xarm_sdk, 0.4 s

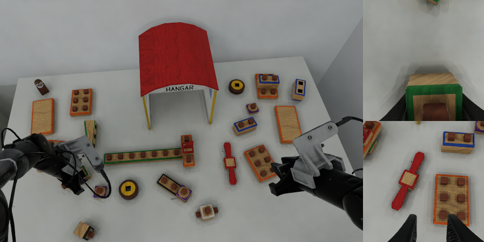R 234 -206 189, 59 22 -77, 34 -94 0, 25. L 328 286 18, 8 -15 -99, -87 -49 0, 31. Camera 31 36 772, 50 -6 -86, -11 -99 0
right.set_servo_cartesian([234.3, -205.9, 189.3, -179.7, -39.2, 19.5])
right.set_gripper_position(229)
left.set_servo_cartesian([328.0, 286.2, 18.4, 179.9, -9.9, -60.5])
left.set_gripper_position(283)

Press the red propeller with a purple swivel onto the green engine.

right.set_servo_cartesian([234.0, -205.7, 189.2, -179.6, -39.2, 19.5])
right.set_gripper_position(242)
left.set_servo_cartesian([348.7, 269.6, 62.2, 182.4, -10.9, -66.7])
left.set_gripper_position(0)
